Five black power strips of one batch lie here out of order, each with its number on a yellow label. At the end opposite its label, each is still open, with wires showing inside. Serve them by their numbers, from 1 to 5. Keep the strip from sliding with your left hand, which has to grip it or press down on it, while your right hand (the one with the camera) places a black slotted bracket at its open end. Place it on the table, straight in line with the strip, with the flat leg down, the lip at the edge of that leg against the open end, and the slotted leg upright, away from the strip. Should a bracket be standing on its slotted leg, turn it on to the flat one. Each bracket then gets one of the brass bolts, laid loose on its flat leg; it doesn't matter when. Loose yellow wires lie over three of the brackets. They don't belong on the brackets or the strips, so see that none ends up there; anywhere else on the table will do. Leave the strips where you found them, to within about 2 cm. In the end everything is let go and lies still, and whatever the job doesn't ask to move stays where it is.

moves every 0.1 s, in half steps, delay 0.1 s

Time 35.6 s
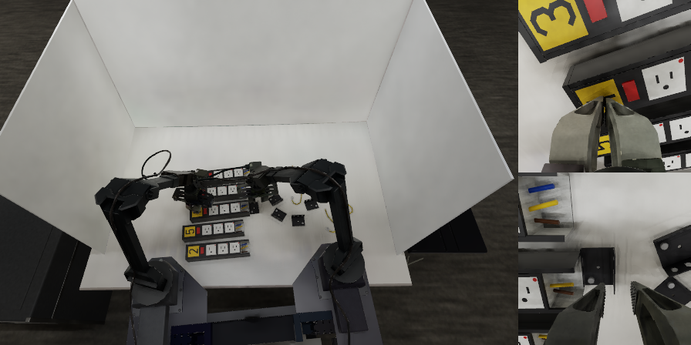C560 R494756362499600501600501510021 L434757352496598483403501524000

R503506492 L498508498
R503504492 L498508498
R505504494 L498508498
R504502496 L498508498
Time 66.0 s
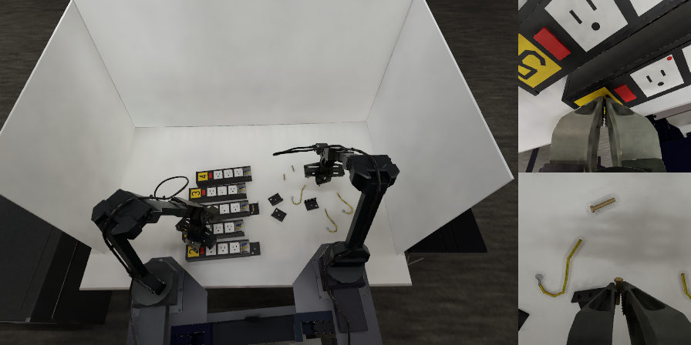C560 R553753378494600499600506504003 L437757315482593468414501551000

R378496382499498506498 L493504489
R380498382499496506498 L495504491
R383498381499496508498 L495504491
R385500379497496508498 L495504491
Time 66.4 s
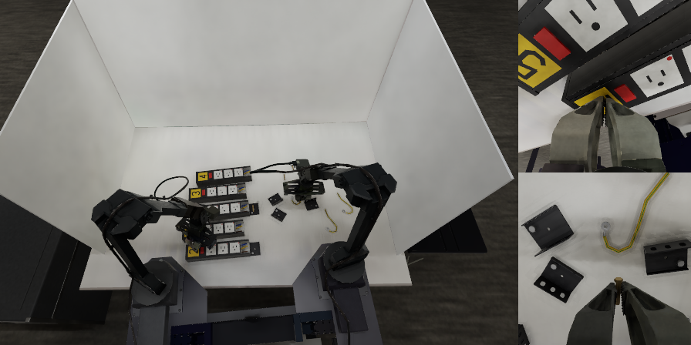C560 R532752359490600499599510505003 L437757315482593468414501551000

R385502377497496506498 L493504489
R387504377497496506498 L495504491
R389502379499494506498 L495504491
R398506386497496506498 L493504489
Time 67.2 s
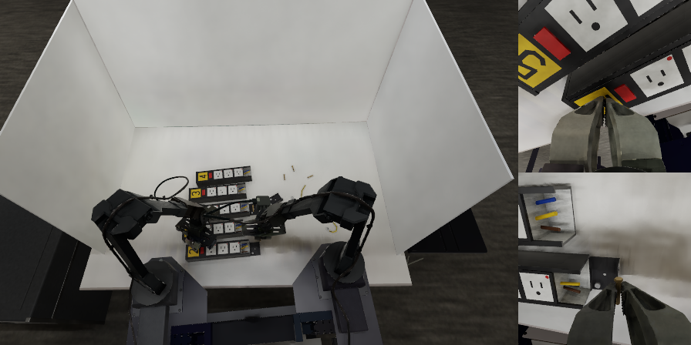C560 R494754324483599499598517508003 L437757315482593468414501551000

R476556474 L495504491
R491544491 L495504489
R497532494 L495504489
R501518494 L493504489
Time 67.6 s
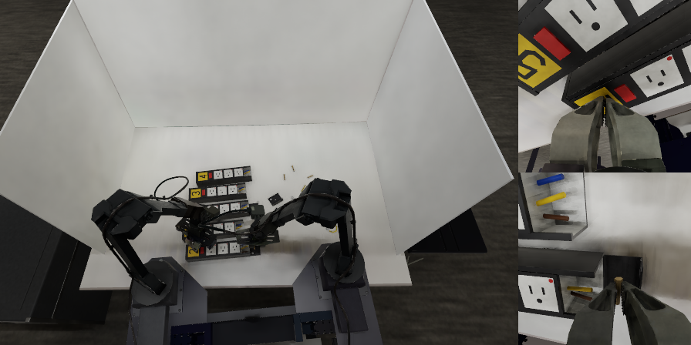C560 R490762320482598499598518508003 L437757315482593468414501551000

R501510494 L495504489
R500506496 L495504491
R503506494 L495504491
R503504494 L495504489
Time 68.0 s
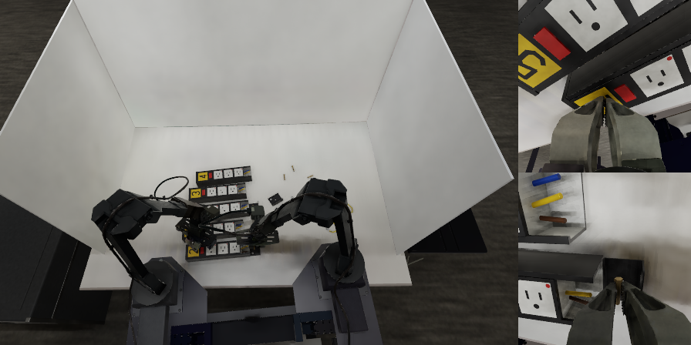C560 R490763320482598499598518507003 L437757315482593468414501551000

R503504494 L495504491
R503502494 L495504491
R502502496 L495504489
L493504489
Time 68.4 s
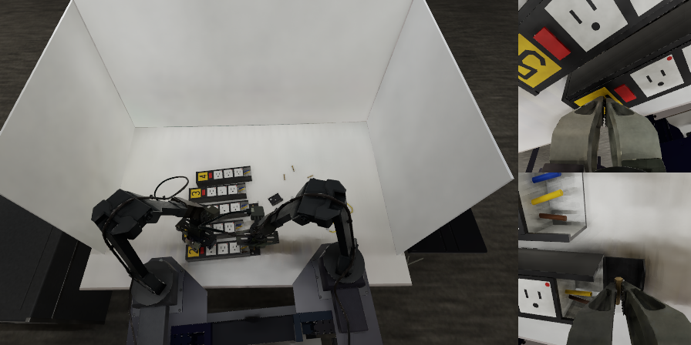C560 R490763319482598499598518508003 L437757315482593468414501551000

L493504491
L495504489
R502516498 L495504489
R504530498 L495504489
R502524500 L495504489
R500512502 L495504491
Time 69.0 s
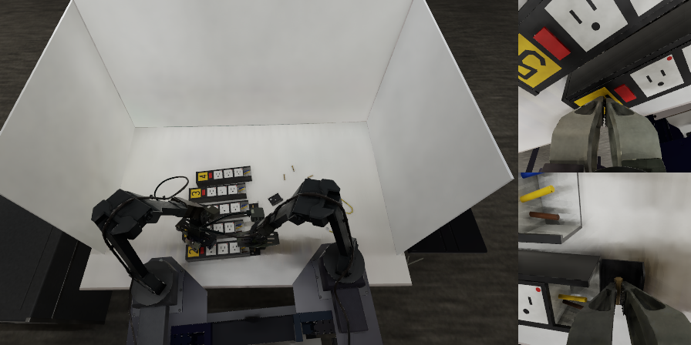C560 R490766319482598498598518509003 L437757315482593468414501551000

L493504489
L495504489
L495504489
L493504489
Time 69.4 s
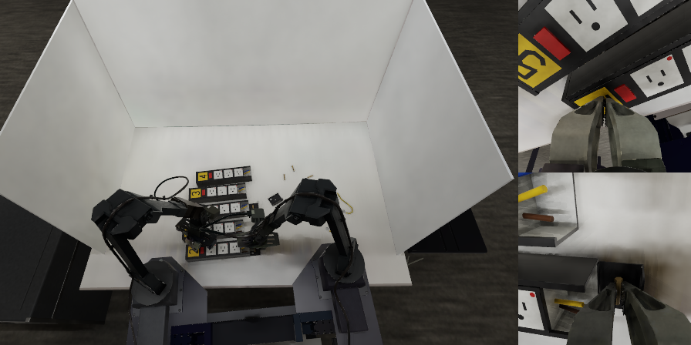C560 R490767319482598498598518508003 L437757315482593468414501551000

R500498502500500500514 L493504489
R500498500500500500506 L495504489
R496482504502496502500 L495504491
R491466507504492504500 L495504489
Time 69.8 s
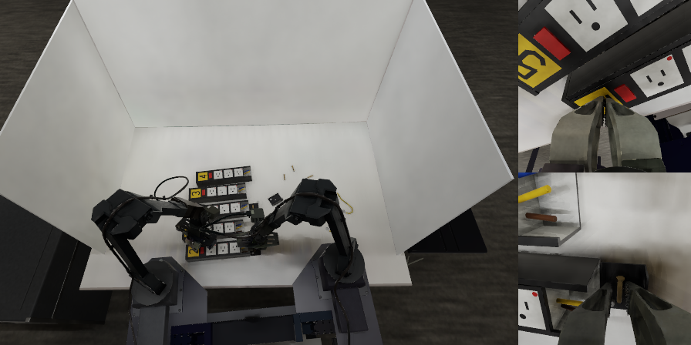C560 R490767319482598498598518509009 L437757315482593468414501551000

R510446527508472499500 L495484491
R528434547511454493500 L495464491498498500500
R553446575511440489515 L493442530508490499500
R568460593511434487515 L492432568518484496500
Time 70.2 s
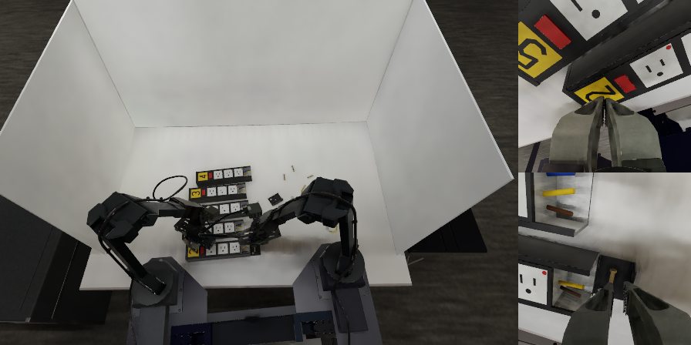C560 R492761321484599498595516525007 L436755314481592467414501551000

R570476595509436487509 L487450615525478494500
R566484590507440487500 L488470648527474492500
R555488579507448489500 L487486663529474491500
R547490573505456490500 L487492665527474490500
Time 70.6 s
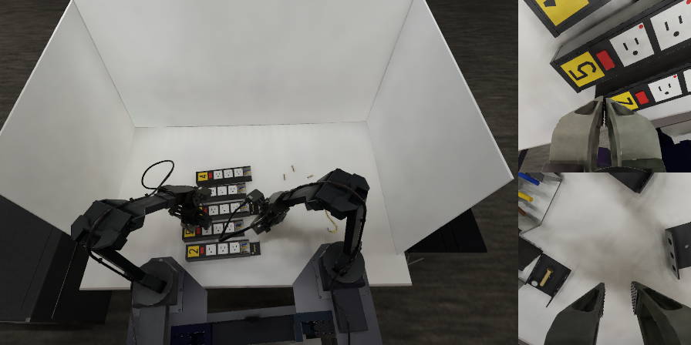C560 R505756337495600498574505567021 L434747331488596476408498539000

R535494559505464494500 L487494661527476490500
R527498551503472494500 L486494655525476490500
R519504534502482496500 L487500639523478490500
R510506521500488498500 L488506627523480492500
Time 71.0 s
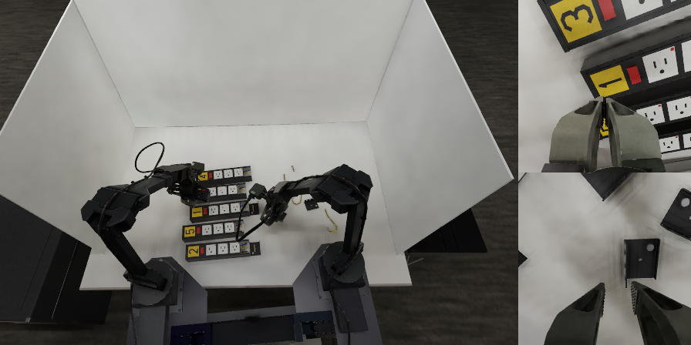C560 R512756346499600499557502582021 L432747356496599488403499525000

R503504512500494498500 L491524598519484492500
R499502508 L493540572517488494500
R499500506 L496542544513492495500
R499498506 L497538530508496497500
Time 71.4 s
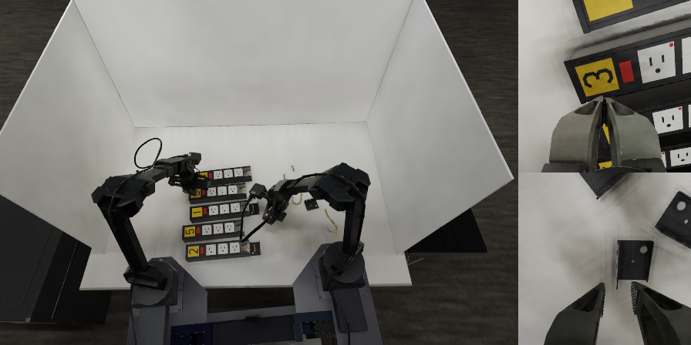C560 R513757348500600498553501585021 L431754369500600495401501517000

R499498506 L498524524506498499500
R499498506 L496512522506498499500
R500500504 L496506520506498499500
R500498504 L494504520506498501500
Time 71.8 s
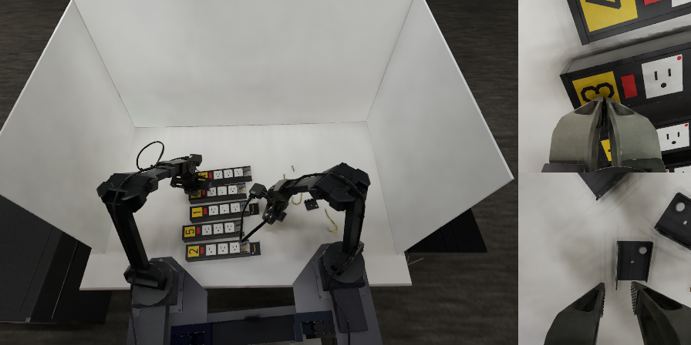C560 R513757348500600499553501585021 L431758370501600497401501516000

L494504518
L495504516
L495504516
L497504516
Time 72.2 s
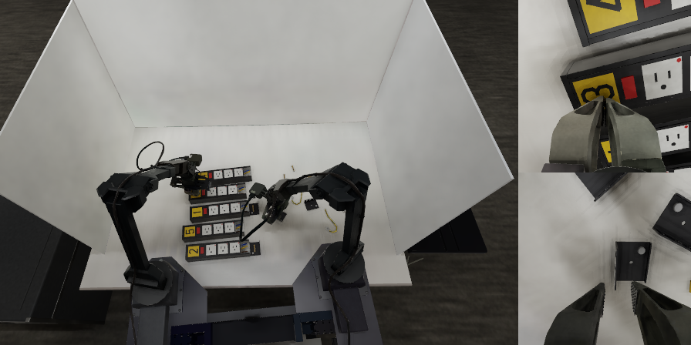C560 R513757348500600499554501584021 L431758371501600497401501515000

L497504516
L497504516
L495504514
R496516502 L495504514
R494534503 L497504514
R496546502 L495504514
R498546502 L497504516
R500536500 L495504514
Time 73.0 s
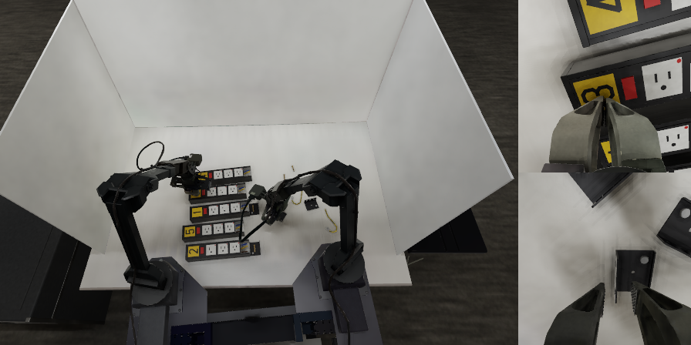C560 R512762349500600499554501584021 L431758371500600497401501515000

R500524500 L495504514
R500512500 L497502516
R500506500 L497504514
L497504514
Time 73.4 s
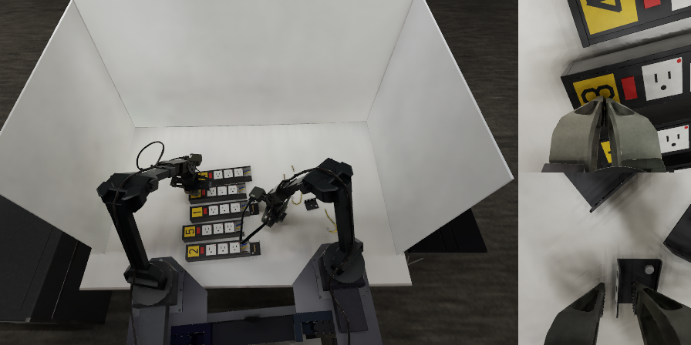C560 R512766349500600499554501584021 L431758371500600497401501515000

L497504514
L495504514
L497502516
R502500498500500502478 L497502516
R500500500502500502478 L495504514
R502500498500500500491 L495504514
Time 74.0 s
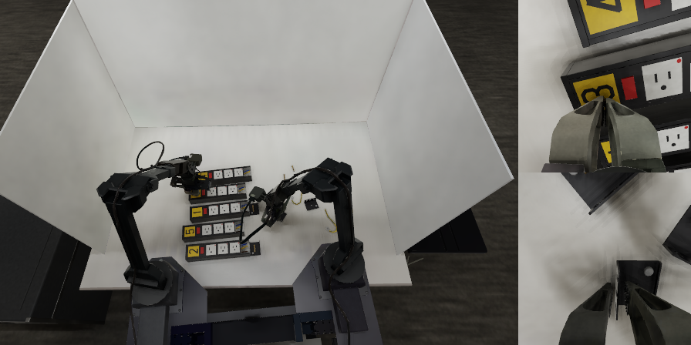C560 R512766349500600499554501584005 L431758371500600497401501515000

R504500496 L495504514
R505500494 L495504514
R502500496 L497504514
R500480498 L497502516
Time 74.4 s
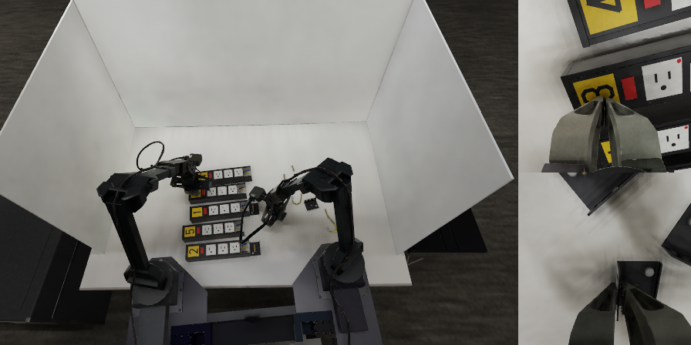C560 R512766349500600499554501584001 L431758371500600497401501515000

R502462498 L495504514
R498434504502482500499 L495504516
R497418508502464502499 L497502516
R485432529502436502499 L495504514
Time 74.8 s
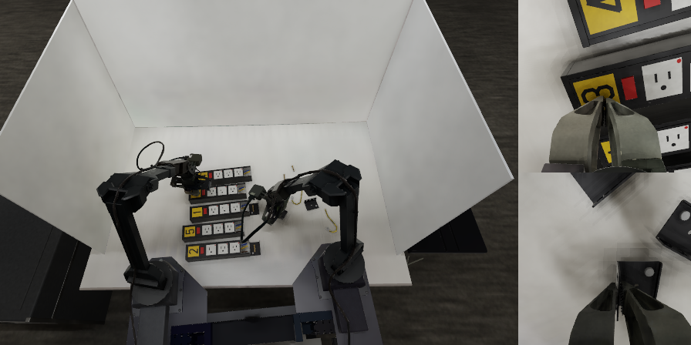C560 R512759349501600499548501588001 L431758371500600497401501515000

R475454548502418502499 L497504514
R470476563502410502499 L497504514
R467486569502408502499 L497502516
R468496567500408502500 L495504514
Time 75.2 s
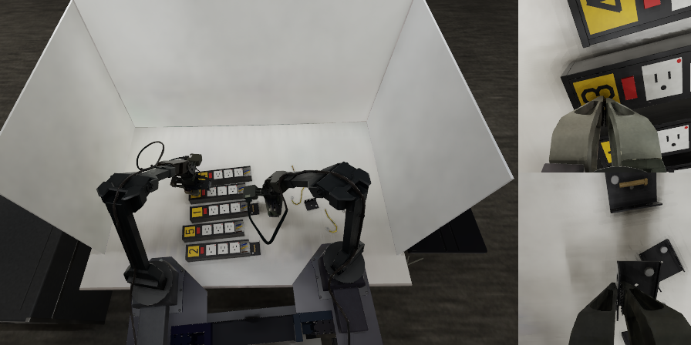C560 R509752355500600498497502600001 L431758371500600497401501515000

R466500567500406502500 L495504514
R464502567502406502500 L497504516
R464506565502408500500 L495504514
R462510561502410500500 L497504514
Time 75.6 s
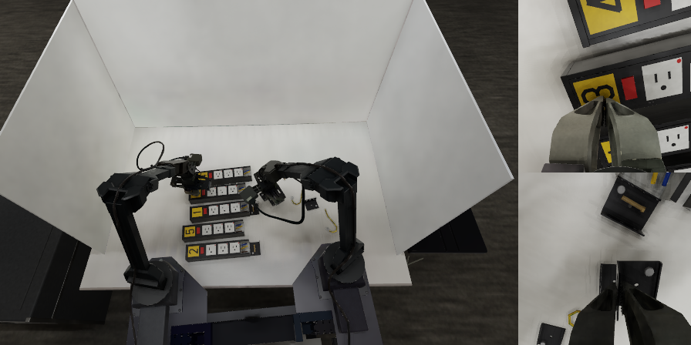C560 R504753366500600498439502579001 L431758371500600497401501515000

R463514557500414500500 L497504514
R466518547500420500500 L497504514
R466520541500428502500 L495504514
R469520531502436502500 L495504514
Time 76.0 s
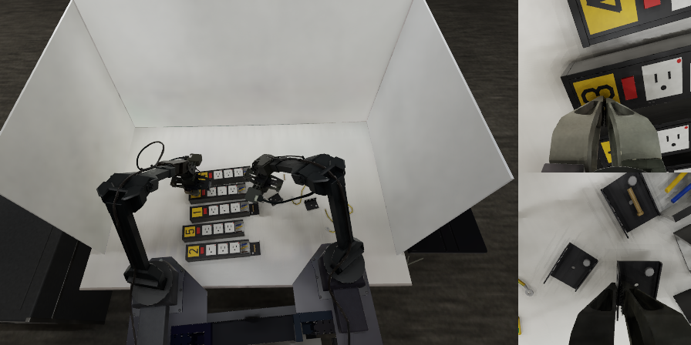C560 R499757374501600497407502536001 L431758371500600497401501515000

R470520525502442502500 L495504514
R472520518502452502500 L497502516
R475518514502458502500 L495504514
R473516508502470502500 L497504514
